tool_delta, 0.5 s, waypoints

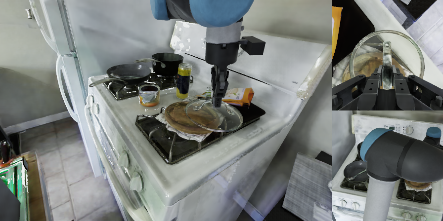R 154 216 401, 13 99 -3, -15 -1 -99, 15. Camera 350, 3 54 84, 100 -5 0

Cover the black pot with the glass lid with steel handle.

R510498447501501500486
